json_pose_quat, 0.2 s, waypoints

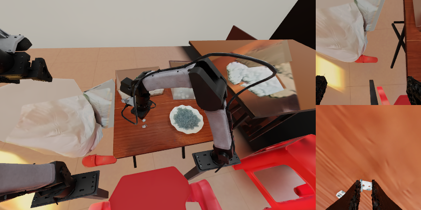R 267 7 28, 3 4 -100, 78 -62 0, 16. L 273 348 306, 44 -2 -90, -3 -100 1, 94. Camera -104 28 577, 62 -17 -77, -19 -98 7
{"right": {"position": [0.267, 0.007, 0.028], "rotation": [0.010, -0.900, -0.436, -0.021], "gripper": 0.016}, "left": {"position": [0.273, 0.348, 0.306], "rotation": [0.008, 0.974, -0.014, 0.225], "gripper": 0.094}}

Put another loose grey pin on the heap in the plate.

{"right": {"position": [0.259, 0.004, 0.031], "rotation": [0.008, -0.901, -0.434, -0.018]}, "left": {"position": [0.273, 0.347, 0.306]}}
